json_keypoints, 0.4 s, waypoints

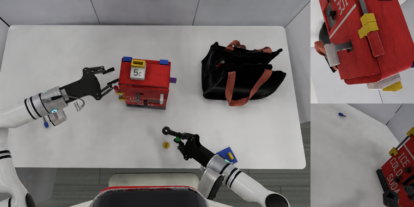R 228 -88 103, 58 65 -49, 77 -23 59, 15. L 375 107 289, 43 -90 -9, 87 39 30, 26. Camera 147 -11 866, 25 0 -97, -1 -100 0
{"right": {"points": [158.9, -166.6, 161.4, 214.3, -83.9, 92.1, 241.6, -92.1, 113.2]}, "left": {"points": [322.9, 214.5, 300.9, 394.7, 115.7, 296.4, 355.1, 98.1, 282.5]}}

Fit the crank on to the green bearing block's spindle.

{"right": {"points": [183.8, -126.7, 203.6, 246.0, -53.1, 131.4, 258.0, -50.6, 147.1]}, "left": {"points": [323.3, 215.7, 300.0, 396.0, 117.5, 296.8, 355.7, 99.1, 282.7]}}
